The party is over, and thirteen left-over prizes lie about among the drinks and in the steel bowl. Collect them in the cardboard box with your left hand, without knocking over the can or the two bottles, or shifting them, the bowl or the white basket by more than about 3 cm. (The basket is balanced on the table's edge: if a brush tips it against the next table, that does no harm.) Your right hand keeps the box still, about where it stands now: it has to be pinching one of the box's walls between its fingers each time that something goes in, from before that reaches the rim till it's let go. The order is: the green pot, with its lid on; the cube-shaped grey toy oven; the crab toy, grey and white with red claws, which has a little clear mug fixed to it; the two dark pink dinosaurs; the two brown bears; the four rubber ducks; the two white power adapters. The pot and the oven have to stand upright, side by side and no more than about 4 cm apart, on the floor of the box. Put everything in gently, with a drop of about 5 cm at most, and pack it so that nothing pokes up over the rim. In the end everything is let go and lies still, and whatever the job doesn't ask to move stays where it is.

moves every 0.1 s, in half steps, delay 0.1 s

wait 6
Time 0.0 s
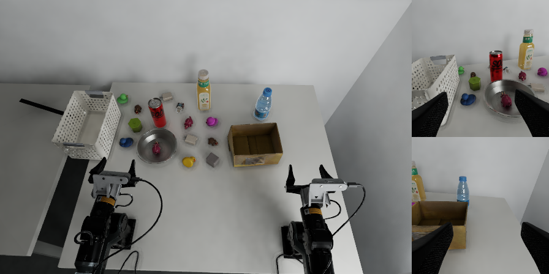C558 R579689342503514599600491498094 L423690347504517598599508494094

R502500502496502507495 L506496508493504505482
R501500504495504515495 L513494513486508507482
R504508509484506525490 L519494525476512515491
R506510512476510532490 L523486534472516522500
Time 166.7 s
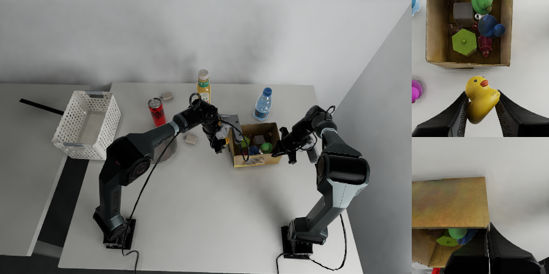C558 R560714363458591497506499400003 L511704372530595507514503401038

R497498495 L532470505504502491490
R499498496 L528472504504502491490
R499500496 L526472504504500491490
R497500495 L526474502504500491490
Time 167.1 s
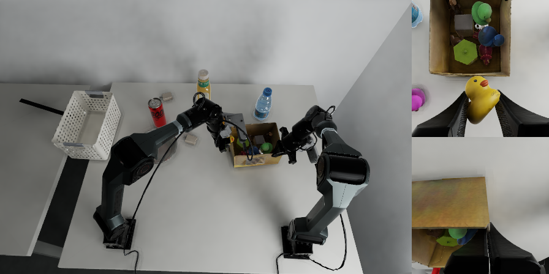C558 R560714363458591497506499400003 L515703372532594508512504401038

R499500496 L528472504504502491490
R499498496 L526472504504502491490
R499498496 L520474504504500491490
R497500495 L514476501504500493490
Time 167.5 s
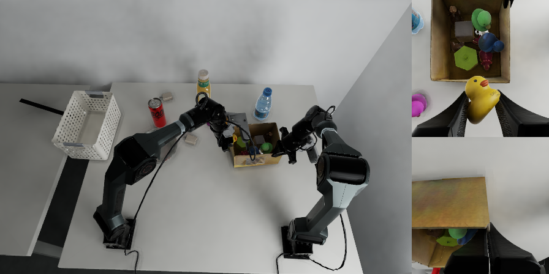C558 R560714363458591497506499400003 L518703373533594508511505401038

R497500495 L512476501504498493490
R499498496 L510476502504498493490
R499498496 L510476502504498493490
R499498496 L509476504504498493490
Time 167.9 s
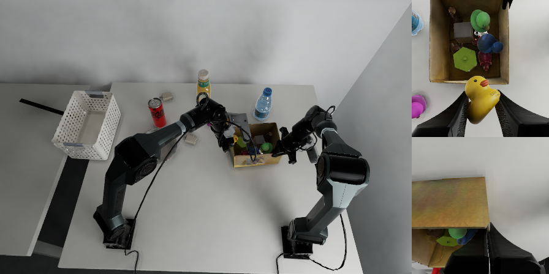C558 R560714363458591497506499400003 L518703372534594508511505401037

R499498496 L509478504504498493490
R499498496 L507480504503498495490
R499500496 L506484501
R499498496 L504486501
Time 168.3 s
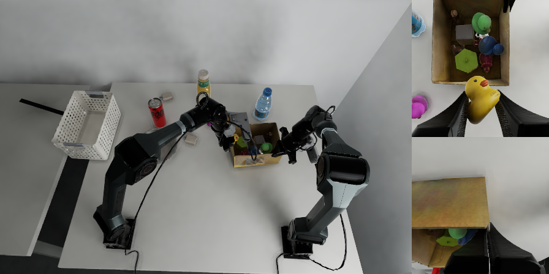C558 R560714363458591497506499400003 L519701373535593509511506401037

R499498496 L502492500
R499500496 L500496500
R497500495
R499498496
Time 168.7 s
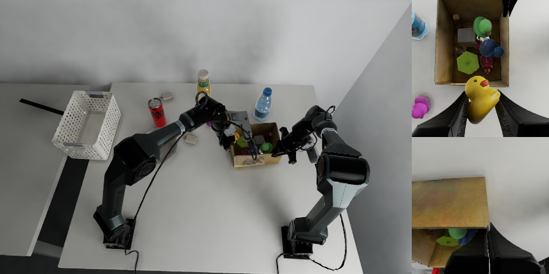C558 R560714363458591497506499400003 L519700373536593510512506401037

R499500496
R499500496
R497498495
R499498496
R499500496
R499500496
R499498496
R499498496
R499500496
R499498496
R499500496
R497500495 L517508498496504499490
R499498496 L532516493493506496490
R499500496 L550526489490510498490
R499500496 L555538484488514499490
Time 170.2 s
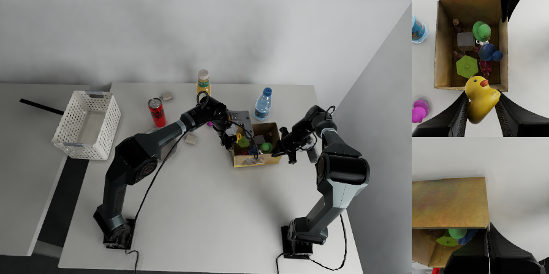C558 R560714363458591497506499400003 L522700373538592509511505401037

R499500496 L548546488487516503490
R499500496 L537550490487516505490
R499498496 L520550494486512507490
R499498496 L507550497488510509490
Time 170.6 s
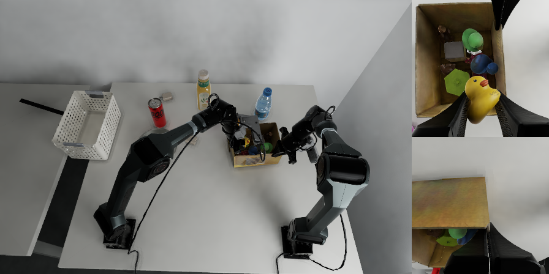C558 R560714363458591497506499400003 L530707371538592501505499400037

R497498495 L497544495488510509490
R497500495 L489538493488510509490
R499500496 L487530495490508510490
R499498496 L488524497491508510490
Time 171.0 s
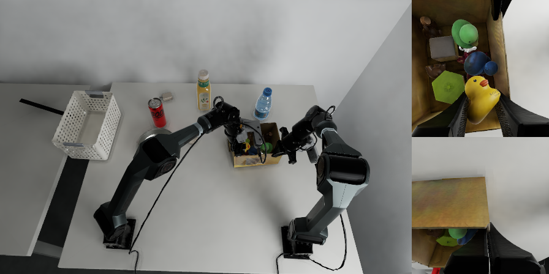C558 R560714363458591497506499400003 L531714370534594494500494400037

R499498496 L490516500494506509490
R499498496 L490510500494506507490
R499498496 L490506500495504505520
R497498495 L488504499497504503520
